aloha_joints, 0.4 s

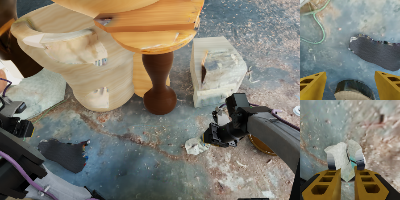R joints 3 86 47 -47 -24 10, 245 -150 60, 6 42 -91, -9 -90 -42, 14. L joints 55 109 102 -76 0 52, 217 547 171, 7 11 -99, 7 -99 -11, 70. Camera -4 13 712, 56 9 -82, 5 -100 -8
[0.966, 1.898, 1.787, -1.331, -0.005, 0.901, 0.75, 0.045, 1.498, 0.828, -0.814, -0.422, 0.170, 0.15]

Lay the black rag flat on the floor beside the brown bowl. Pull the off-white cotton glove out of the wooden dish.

[0.966, 1.898, 1.787, -1.331, -0.005, 0.901, 0.75, -0.164, 1.632, 0.826, -0.813, -0.628, -0.152, 0.11]
